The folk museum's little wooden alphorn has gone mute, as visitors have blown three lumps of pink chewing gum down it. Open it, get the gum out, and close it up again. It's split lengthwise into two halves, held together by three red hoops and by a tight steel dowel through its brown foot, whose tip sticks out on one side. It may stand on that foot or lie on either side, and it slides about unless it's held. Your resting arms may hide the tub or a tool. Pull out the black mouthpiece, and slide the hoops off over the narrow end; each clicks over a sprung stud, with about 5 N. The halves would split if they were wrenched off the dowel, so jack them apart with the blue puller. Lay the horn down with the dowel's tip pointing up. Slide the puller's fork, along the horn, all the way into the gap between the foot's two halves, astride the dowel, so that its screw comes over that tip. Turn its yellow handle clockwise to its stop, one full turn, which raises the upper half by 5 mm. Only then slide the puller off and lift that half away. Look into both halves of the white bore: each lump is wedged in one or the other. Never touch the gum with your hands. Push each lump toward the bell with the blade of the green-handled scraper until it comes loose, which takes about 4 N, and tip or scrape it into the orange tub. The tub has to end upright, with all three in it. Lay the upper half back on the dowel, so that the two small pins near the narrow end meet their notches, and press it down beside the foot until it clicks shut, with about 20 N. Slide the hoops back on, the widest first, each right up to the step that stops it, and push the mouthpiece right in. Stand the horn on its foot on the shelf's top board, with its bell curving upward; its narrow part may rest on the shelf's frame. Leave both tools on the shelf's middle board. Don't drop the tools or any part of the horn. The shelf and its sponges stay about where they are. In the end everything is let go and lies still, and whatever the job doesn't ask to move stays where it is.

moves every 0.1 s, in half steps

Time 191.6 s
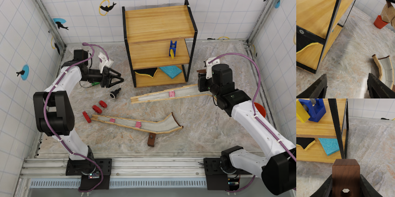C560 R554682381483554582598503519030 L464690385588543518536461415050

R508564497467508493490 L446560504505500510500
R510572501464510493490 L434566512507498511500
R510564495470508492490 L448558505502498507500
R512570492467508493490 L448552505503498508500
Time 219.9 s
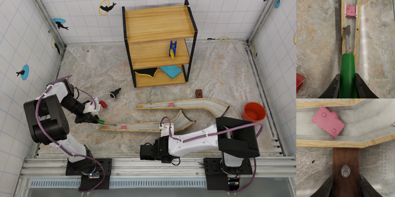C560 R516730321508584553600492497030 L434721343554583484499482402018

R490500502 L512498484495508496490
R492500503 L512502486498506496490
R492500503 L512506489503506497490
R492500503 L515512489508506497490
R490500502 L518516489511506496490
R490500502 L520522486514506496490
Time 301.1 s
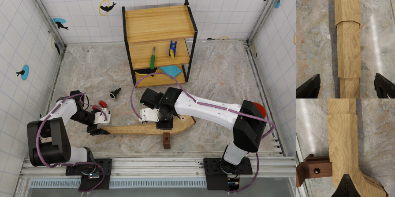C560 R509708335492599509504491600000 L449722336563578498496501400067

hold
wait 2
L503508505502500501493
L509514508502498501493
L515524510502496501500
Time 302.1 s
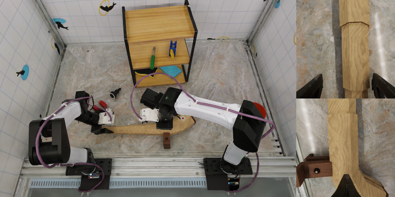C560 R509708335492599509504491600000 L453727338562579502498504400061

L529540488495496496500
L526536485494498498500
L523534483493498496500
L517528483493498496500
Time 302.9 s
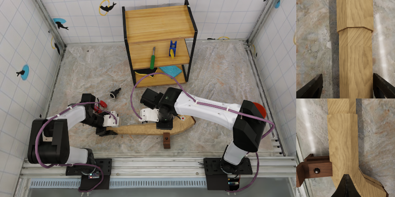C560 R509708335492599509504491600000 L456731338561579502498504400057

L506516481491500498483
L506514484493500496491
L504508493
L503502497
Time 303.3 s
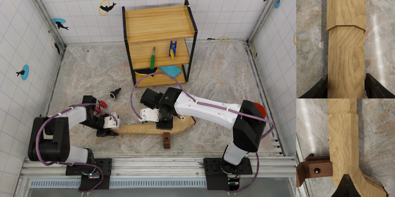C560 R509708335492599509504491600000 L457733336562578500498501400044

hold
hold
hold
L498500499499500502488
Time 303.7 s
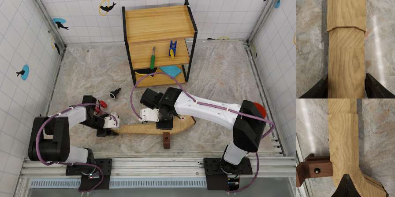C560 R509708335492599509504491600000 L457733336563578500498501400041

L498500499499500502488
L498500499499500502494
hold
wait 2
R502508501498500496500 L498500499499500502506
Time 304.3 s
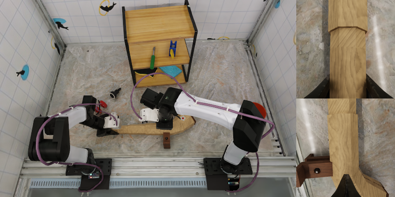C560 R509708335492599509504491600000 L457733336563578500498501400037

R503518500497500492500
R504528498493500486500
R508536497490500484500
R511534496490500484500
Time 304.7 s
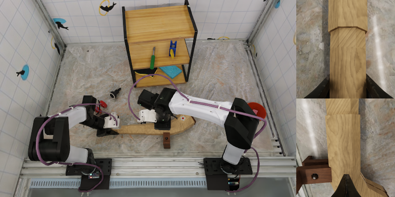C560 R508713335497600506504494600000 L457733336563578500498501400037

R512534495490500484500
R512526495493500486500 L498500499500500500518
R511520496495500490500 L498500499500500500518
R511514496497500495500 L500500500500500500511
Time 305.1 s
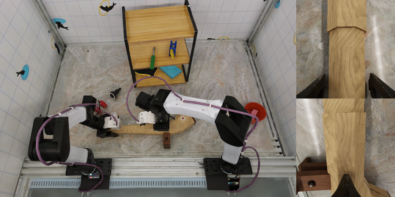C560 R508717335502600503503497600000 L457733335563578499498501400054

R511512496
R511514496
R511518496
R514520496 L492492493499502502500
R514522496497500495500 L485482487497504500500
R515522495497500495500 L479474490
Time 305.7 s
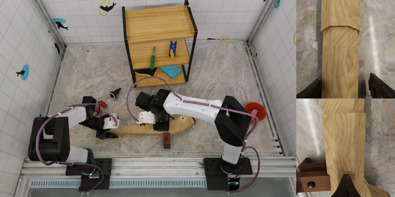C560 R508718335502600503503497600000 L456732333563578496498497400054

R515520495497500495500 L476468500
R515518495 L478466505507506501500
R515518495 L482470503507506501500
R515518495 L483474504507504501500
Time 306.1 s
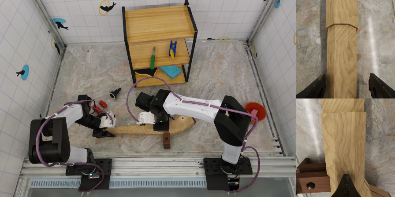C560 R508718335502600503503497600000 L454728333563577496498496400054

R514516496 L485478508509504502500
R514514496 L484480513509502502500
R512514495 L484478515510502503500
R512510495 L485482514510502503500
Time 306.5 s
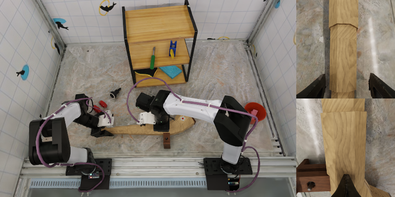C560 R509719335502600503503496600000 L452726334564577497499497400054

R512510495 L488486511509502502500
R512510495 L491490508509502502500
R512510495 L491490508507502504500
R511510493 L492490509507502504500
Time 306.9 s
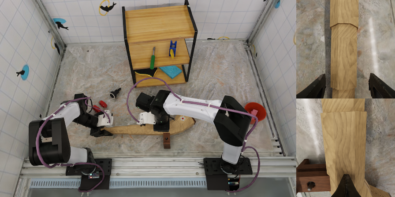C560 R509719335502600503503496600000 L452726334564577497499497400054

R511510493 L492492509507502504500
R511510493 L493492508507502504500
R512510495 L496496505
R512510495
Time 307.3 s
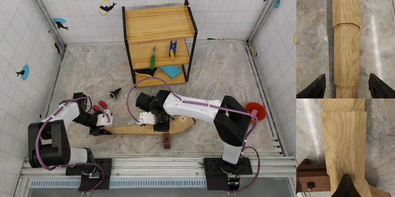C560 R509719335502600503503496600000 L451725335563578499498500400054

R512510495
R512510495
R512510495
R512510495
R511510493
R510512495 L485488503498492496500
R510516495 L468474504497486495500
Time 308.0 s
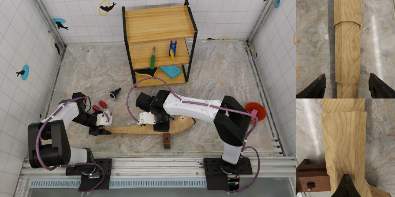C560 R509719335502600503503496600000 L449724336562578501501500400054

R511520496 L449464517500476494500
R511524496 L442460524502474494500
R511526496 L455468519501478493500
R512528495 L452472522502478491500
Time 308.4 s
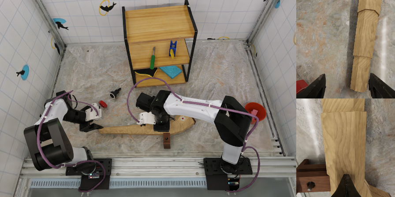C560 R509719335502600504503496600000 L439718341561578513517503401054

R512532495497500495500 L448476524502476491500
R514532493497500492500 L449478525502476489500
R514532493497500492500 L447484525502476489536
R514532493497500492500 L444488526502474486536
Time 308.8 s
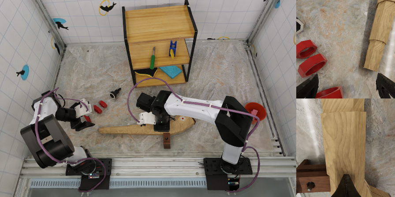C560 R509719335501600504503496600000 L427715346558578524531506405081

R515532495495500490500 L448490524502476486518
R515532495495500490500 L443500520502476486500
R515532492494500492500 L441512513503474484500
R515532492494500492500 L447516510503476484500
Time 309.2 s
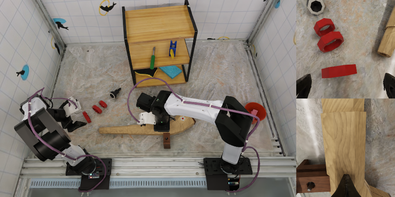C560 R509719335501600504503496600000 L416716348556576532546504411089

R515522492495500490500 L455526503502476486500
R516510490495500490500 L456530502502478486500
R510494495495500493500 L469524505505484488500
R501478498498500496500 L487518510505492491500
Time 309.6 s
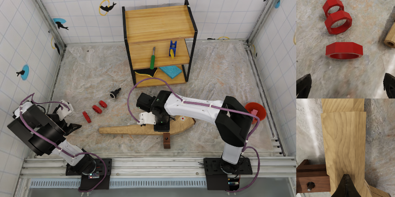C560 R509719335501600504503496600000 L409720346556575537555500417089

R494470500499500504500 L500506513508498494500
R489462504500500513500 L504504514508498494500
R481464507505498531540 L504504514508498494500
R472464508508496546540 L505504512507498492500
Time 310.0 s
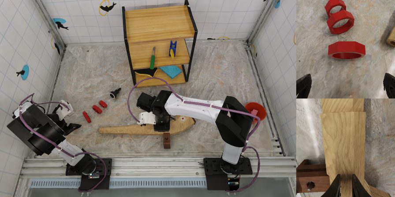C560 R509719335498600505504496600027 L408720347555574538556501417089

R469466508510496559540 L505504510505498494500
R460464513512494566540 L506504505
R454462516514492570538 L504502501
R453458518515492571519 L505504497
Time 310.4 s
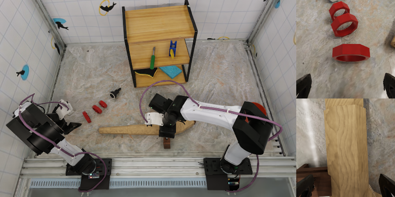C560 R511721334478597507506494600083 L408720348556572541556503417089

R459458515517492570500 L507504495
R463458513516492564500 L507504495
R466458513515492550500 L504504495
R472464511511492536500
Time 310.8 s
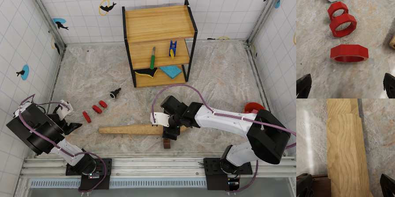C560 R510721334457590510508492599085 L409720348557572540556502417089

R479468509509492529500
R485470508509494526500
R490472505509494523500
R492474506508494518500
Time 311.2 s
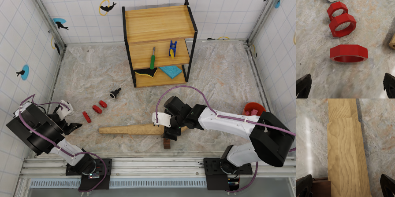C560 R510720334450586511508492599085 L409720348557572540556501417089

R493474505508494515500
R493476505507496511500
R493476505508496509500
R495476506506496508500
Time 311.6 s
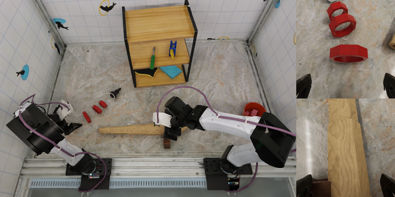C560 R510720334449585511508492599085 L409720348557572540556501417089

R495476506506496508500
R493476505506496508500
R492480503503496508500
R492486501502498507500
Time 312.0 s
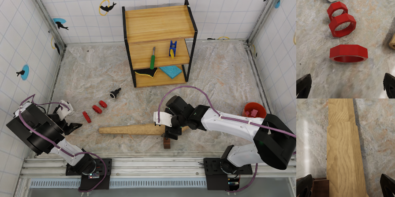C560 R510718335447584513507489599085 L409720348557572540556501417089

R494490500
R494494500
R494494500
R496496502
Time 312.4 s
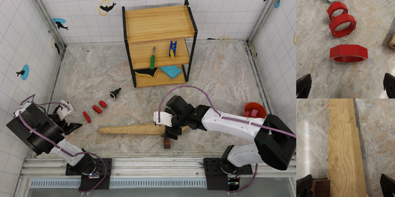C560 R509718335446583512506490599085 L409720348557572540556501417089

R496496502
R496498502
R497498503
R497498503
hold
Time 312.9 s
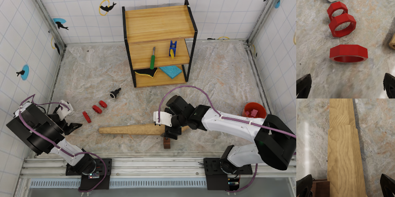C560 R509718335445583512506489599085 L409720348557572540556501417089

hold
hold
R492512501497498495500 L505508510
R484526500493496489500 L510518519502498501500
R473540501487494484500 L518528528504496501500
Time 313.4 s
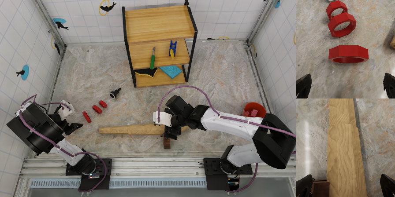C560 R509720335447584511506491599085 L410722348557572540556501417089

R465544504487492481500 L521532534504494501500
R465534504489492485500 L514524536507494501500
R471528497492492488500 L511518533507494501500
R478524495493494489500 L511512530507494498500
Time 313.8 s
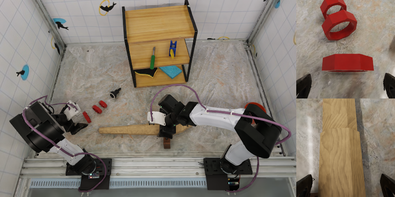C560 R505725337452587506504495600085 L414727351556573539555502417089

R481522494493494489500 L515510526505496497500
R484522494495494490500 L513506522505496494500
R485520495494494492500 L511504520505496494500
R487520494494496492500 L511502518505496494500
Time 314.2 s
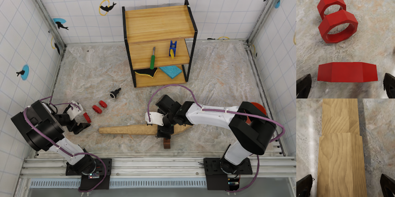C560 R503726337453588504503497600085 L416730352556573539555501417089

R488522492497496492500 L515502516504498495500
R490522494497496492500 L517502514504498495500
R492520493497496492500 L511500515504498495500
R495520496498498493500 L505496515505496494500
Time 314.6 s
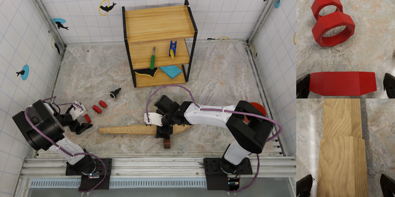C560 R502727336453588503502497600085 L418731352557573538555500416089

R495518496498498493500 L501492514507496495500
R495518496498498493500 L501492514507496495500
R495518496498498493500 L502492513505498497500
R497518495498498493500 L502490513505498497500
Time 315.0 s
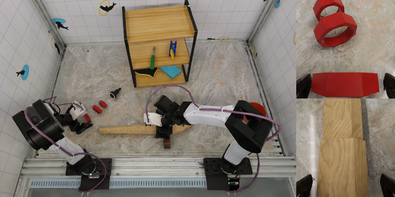C560 R501728336453588503502498600085 L418731353557572539555501417089

R500514497498498493500 L502492510504498495483
R504510498498500493500 L501494508503498497483
R506508500498500493500 L500496506503498500491
R508506499500500494500 L499498504
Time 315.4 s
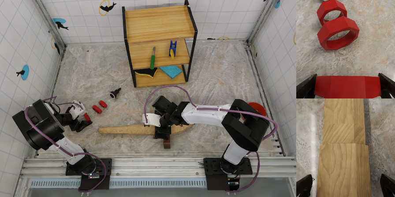C560 R500729336454589502501498600085 L418731354558571540556501417074

R510504498
R510504498
R508502499 L500498500500502500481
R508502499 L501498498500502500481
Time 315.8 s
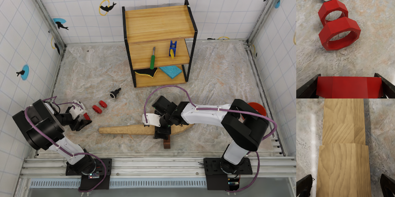C560 R500729336454589502501498600085 L418731354558571541557501418063

R507502498 L501498498500502500491
R507502498 L501498498500502500494
R507502498 L500498500500500500494
R504502498 L500498500500500500494
R504502498 L501498498500500500504
R504502498
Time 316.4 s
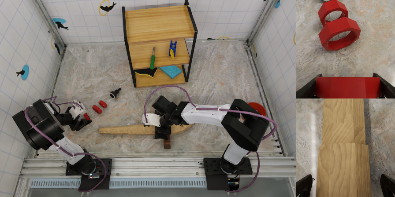C560 R500729336455589502501498600085 L418731354558571541557501418061

R504502498
R504502498
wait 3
R501500498498500499479
R501500498498500499479
R499500502500502500489
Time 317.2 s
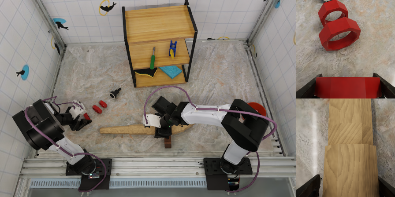C560 R501730335456590500500500600064 L418730354558571541557501418061

R493498505
R493498505500502503477
R495498506500502503477
R493496502500502503487
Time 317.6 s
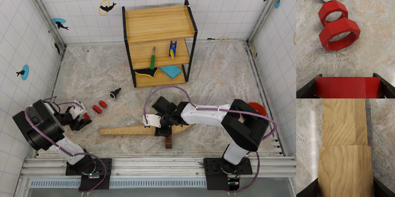C560 R501730335457590502500498600054 L418730354558571541557502418061

R492496501499500504488
R492496501499500504488
R493496502499502504488
R493498499
R494498498
R496498499
R494498500
R494498500
R496498499
R498488496497500500490
R504478493496500499490
R500458497497500500490
R496438502500500503490
R501428514512494505490
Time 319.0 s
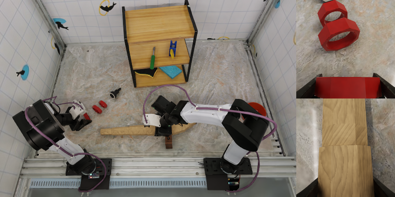C560 R502728335459591500501501600054 L418730354558571541557501418061

R509422526522488508490
R512420550537484516490
R513418571550482522490
R518426581559478524490
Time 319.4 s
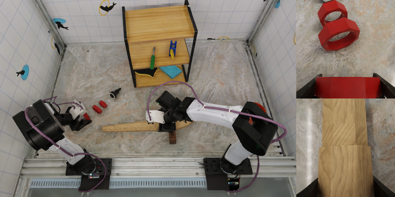C560 R506722339457590507497491600054 L418730354558571541557501418061

R520436581563476522490
R520438581567474520490 L503488497498500499500
R514430585571474521490 L505476494495500496500
R510420587574474524490 L515456486495504496500
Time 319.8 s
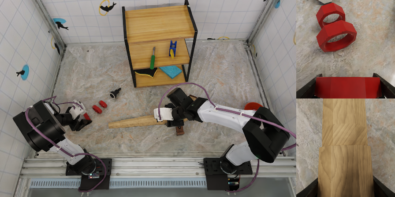C560 R513720347452585520489471595054 L419729353559571540556500417061

R508414589576474525490 L521440484495506496500
R507410587577474524490 L537430484500512500500
R505408583577474524490 L550430488503518503500
R492412564564476521490 L540450490502514501500
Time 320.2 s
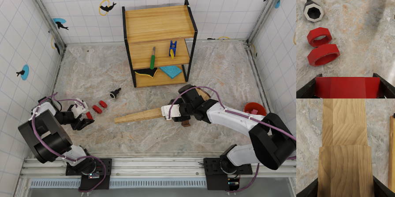C560 R520717357447577536484450585054 L426719350561571536550501413061

R488416553556480521490 L548458491498514499500
R488418548550482522490 L553462493495514496500
R490424542544486519490 L555464497497514497500
R487426536540488518490 L554464496498514496500
